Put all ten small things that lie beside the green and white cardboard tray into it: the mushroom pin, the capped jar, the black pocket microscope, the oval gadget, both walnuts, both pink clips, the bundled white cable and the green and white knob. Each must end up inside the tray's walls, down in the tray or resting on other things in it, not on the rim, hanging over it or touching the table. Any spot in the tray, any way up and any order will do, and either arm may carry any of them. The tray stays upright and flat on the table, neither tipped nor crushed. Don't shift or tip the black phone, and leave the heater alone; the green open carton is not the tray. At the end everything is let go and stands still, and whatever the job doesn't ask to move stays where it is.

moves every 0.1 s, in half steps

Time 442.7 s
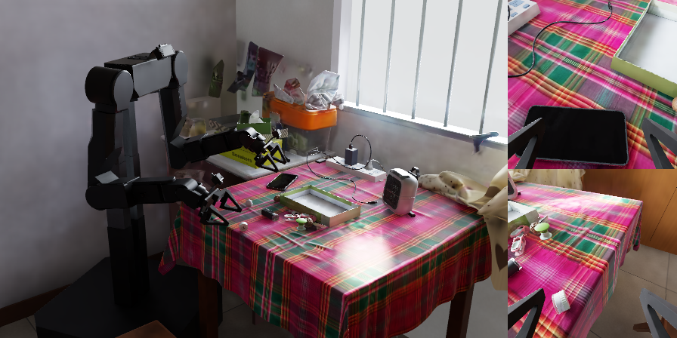C520 R486687636586539468464503407099e370683669 L527684744574561471465498406099e427683792

L494500472504506505460
L489504446508512512460
R502496499 L490498419507516513466
L494496411506516511487
L490504412507516514500
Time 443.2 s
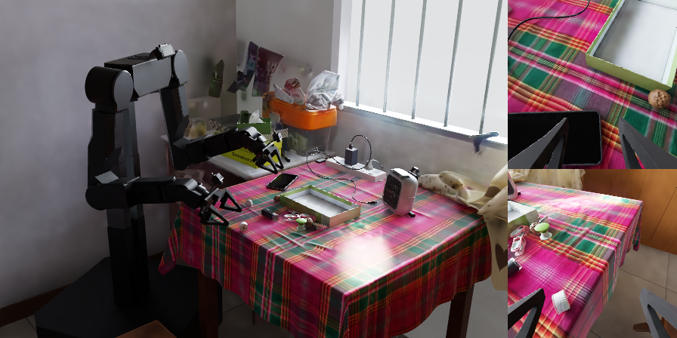C520 R486687636586539468464503407099e370683669 L524684731566569470456503410051e433683786

L493508445504510511500
L495504444503510509500
L490512436508514512500
L488508413509518514500e549490463
L494504441503510509500e539490480
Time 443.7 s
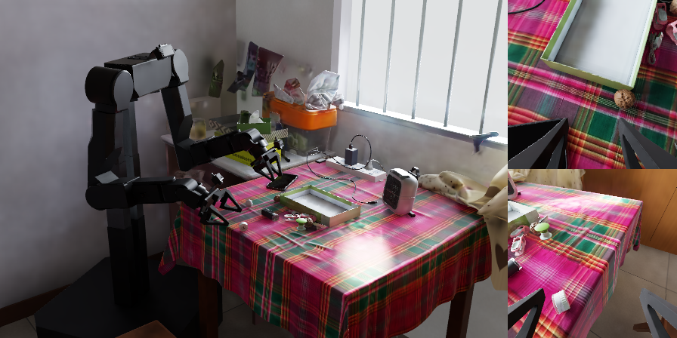C520 R486687636586539468464503407099e370683669 L522685717556577468446504416051e440681779

L496506446505510509500
L489514438509514514500
L489510417510518516500
L493502439503510509500
L492506443505510509500e539484478
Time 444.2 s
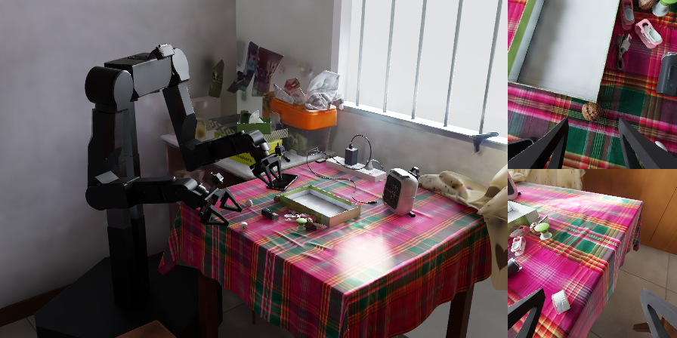C520 R486687636586539468464503407099e370683669 L520686703546583468438504422051e448679771

L489514438509512514500e549480476
L491510422514518514500
L501506455507508508500
L488508443504510511500
L483514434509514514500e545472467
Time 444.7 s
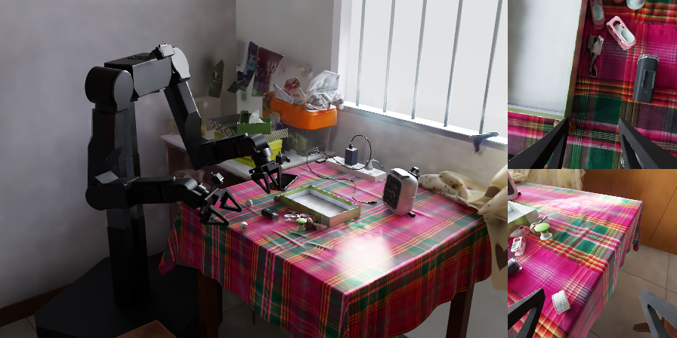C520 R486687636586539468464503407099e370683669 L517689691535589470430503428051e456675765

L488508436507514513500e552468473
L495500444509512507500
L493508450510510511500
L485514435509512514500
L485510433507514513500e547458460
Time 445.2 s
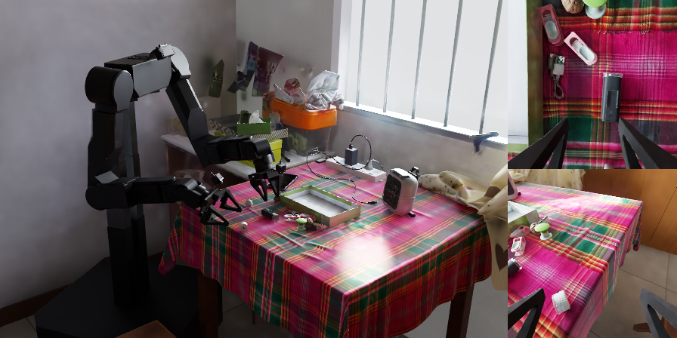C520 R486687636586539468464503407099e370683669 L514689676524593472422501437051e465668756

L489524451508512512500e549460476
L504536475514510503500
L505538496509502507500
L497536499505500507500
L499526496e522486507
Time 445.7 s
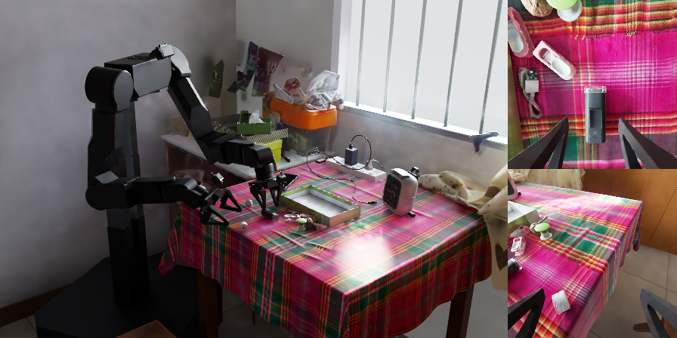C520 R486687636586539468464503407099e370683669 L513695670518595474419499441051e471663753

L495526498e525482510
L510524511507500495500
L514524516506498498500
L508522510
L505520507e520486508
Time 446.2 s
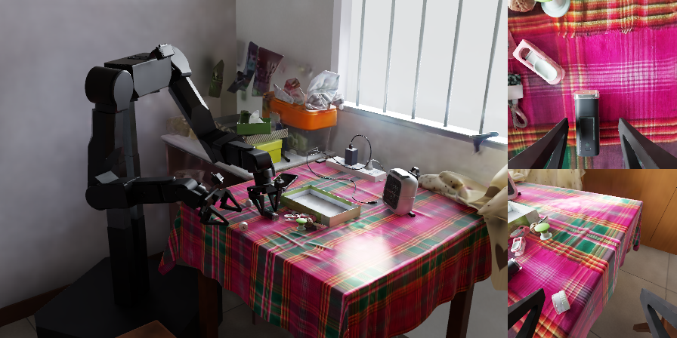C520 R486687636586539468464503407099e370683669 L512699669518595474418499442051e473661754

L505522509e522484509
L514514514506498498500
L513508512
L507504508
L506504506
L507504508
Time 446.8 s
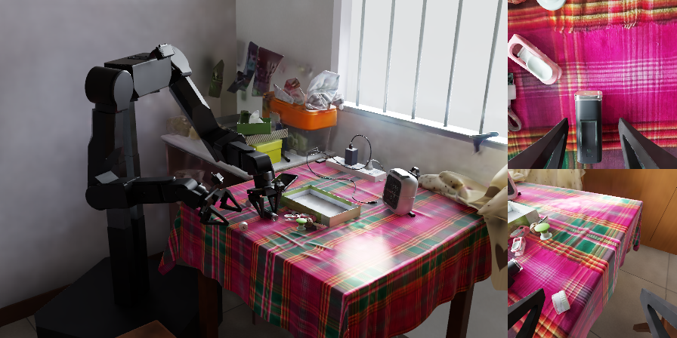C520 R486687636586539468464503407099e370683669 L513701670518595475419500442051e475660755

L506504506
L506502506
L503502503
hold
hold
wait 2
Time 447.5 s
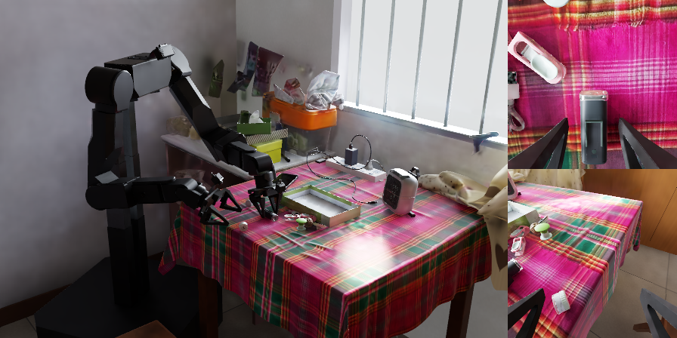C520 R486687636586539468464503407099e370683669 L514701670518595476419500441051e476659755

L500500500500500500460
L500500500500500500460
L500500500500500500462
L500500500500500500476
L500500500500500500477
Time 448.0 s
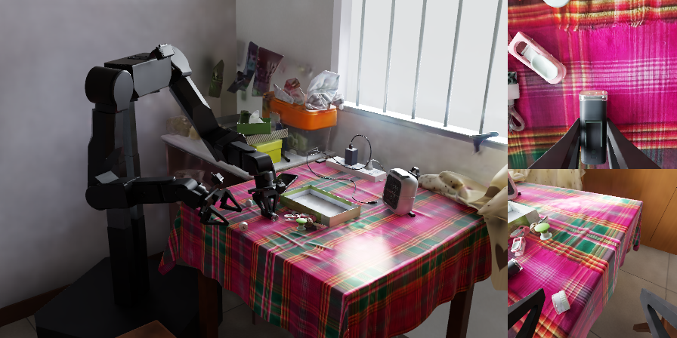C520 R486687636586539468464503407099e370683669 L514702670518595476419500441024e476659755

L500500500500500500477
L500474500
L501446502500502500490
L526426518497508497490
L553416534494512496490e555458548
L570442553496508495490e558456560
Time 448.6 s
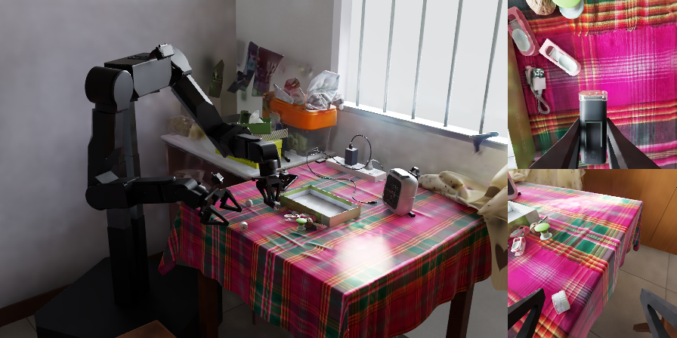C520 R486687636586539468464503407099e370683669 L519691676514596475416498445024e482655760

L575470562501506491490
L547494549499506498490
L543500544498506501490
L554498549498506501490e530468542
L565492557499502498490e533460545
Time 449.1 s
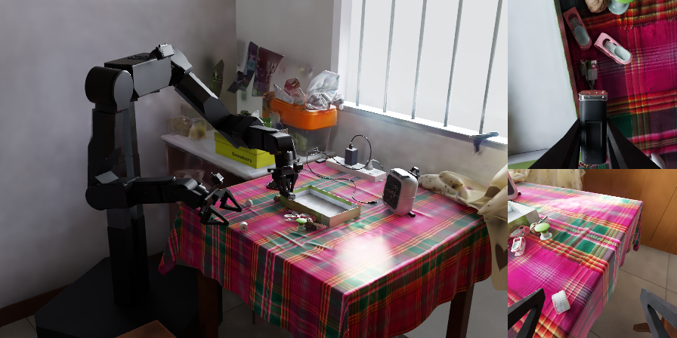C520 R486687636586539468464503407099e370683669 L532688688514595473412499452024e489648771

L569494562504504494490
L553502553502506499490
L533506533
L533504533502500499490
L534500530500504500490
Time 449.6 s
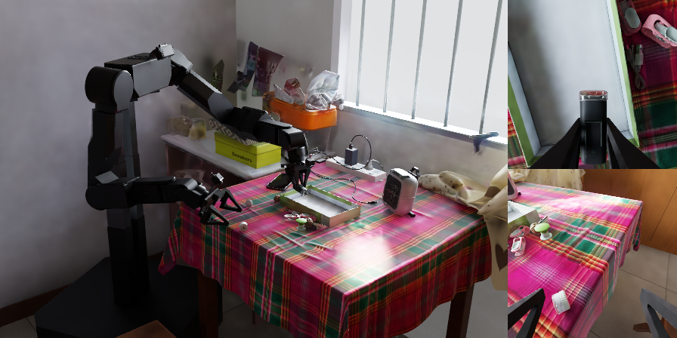C520 R486687636586539468464503407099e370683669 L542689698513595473410500456024e494641778

L541502536500504500490e519466519
L548506544e519464519
L539522543504502499490
L525534527503504501490
L510530516
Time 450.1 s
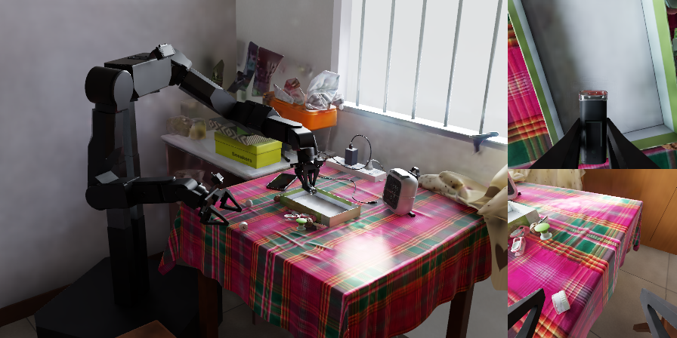C520 R486687636586539468464503407099e370683669 L550692706513595473409500459024e497636781

L504524505
L500518494
L498522494
L495520491
L490520484
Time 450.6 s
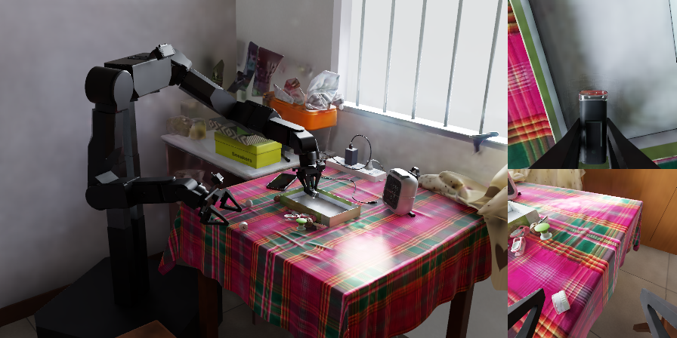C520 R486687636586539468464503407099e370683669 L552697708513595473409501458024e497636781

L487520481
L485520482
L486520486
L487518488
L486512486
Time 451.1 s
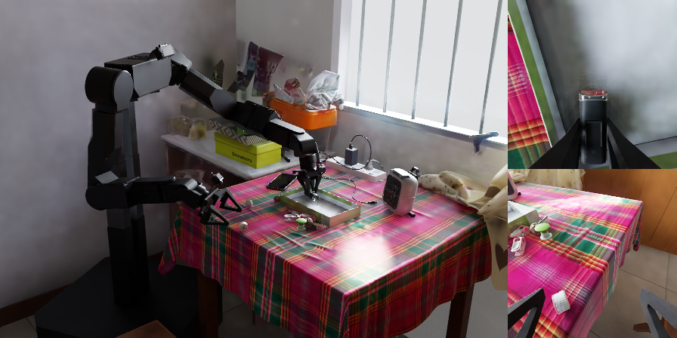C520 R486687636586539468464503407099e370683669 L553699708513595473409501458024e497636780

L486510484
L483510483
L485510482
L486508484
L486506486
L492506494
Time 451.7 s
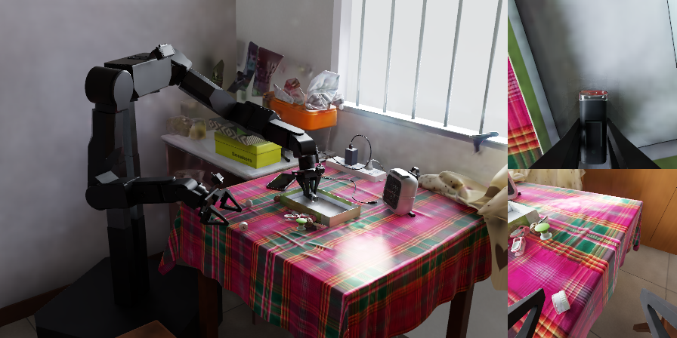C520 R486687636586539468464503407099e370683669 L552699706513595473409501459024e497636778

L494506500
L494506500
L496504499
hold
hold
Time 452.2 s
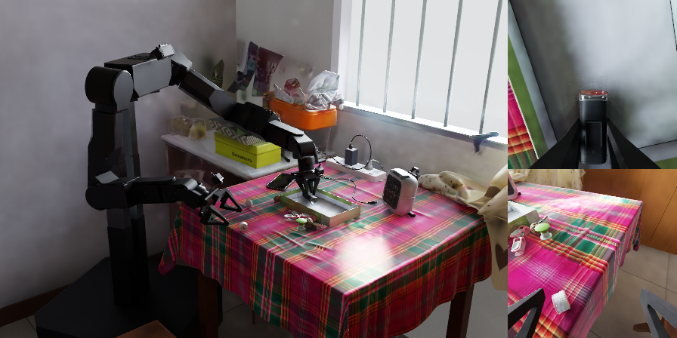C520 R486687636586539468464503407099e370682669 L551700706512595473409500459024e497637778

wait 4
R499480496 L502498499500500500524
R498458494 L502498499500500500524
R494452472 L499470496498500501521
R489458446 L495440493498502501500
R483476436 L478436469492506496500
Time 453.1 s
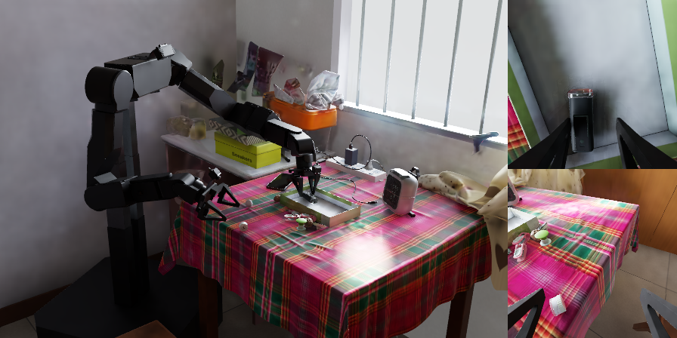C520 R484681632586539469464504407099e369682666 L548695704511596474408500461046e497637779

R485486446 L472450463492504494500
R490492461 L461464457494504496500
R494496470 L469486473
R492498467 L462496465494504502500
R492502465 L454498455496504501500
